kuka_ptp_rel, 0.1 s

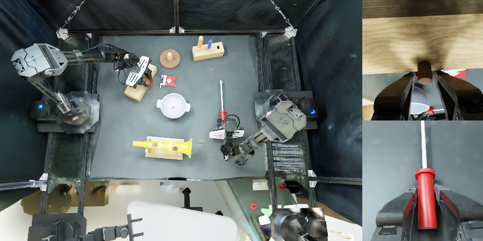R joints 41 30 34 -43 81 162, -27 -220 14, 89 2 -45, 2 -100 0, 22. L joints 34 7 35 -28 41 -100, 135 132 47, -16 -31 -94, 89 -45 0, 23. Camera -266 -8 1058, 21 -1 -98, -1 -100 1

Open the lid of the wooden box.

R: GRIP(0.0)
L: PTP_REL {A1 -1.72, A2 0.38, A3 -1.29, A4 4.40, A5 0.83, A6 -5.10}
L: GRIP(0.0)
